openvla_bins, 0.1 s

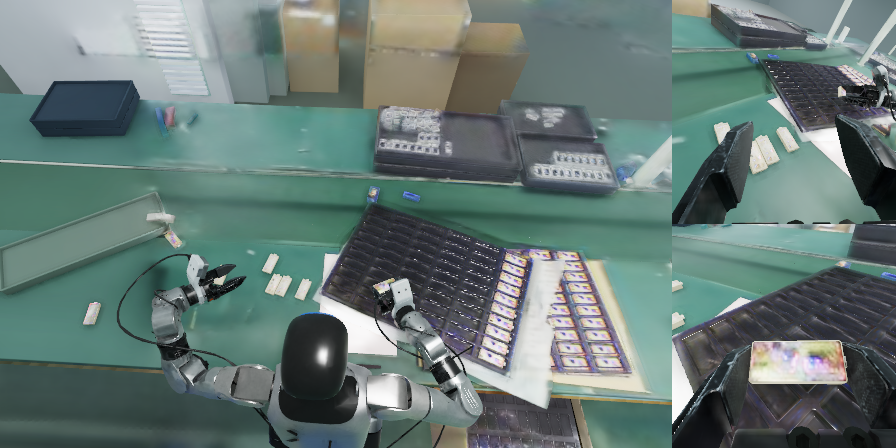R 136 169 1076, -38 -55 75, 92 -32 23, 62. L -249 123 970, 80 -38 47, 60 41 -69, 57. Camera 1061, 1 -57 -82

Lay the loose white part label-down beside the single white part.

124 126 124 138 121 120 66 136 126 127 125 138 130 175
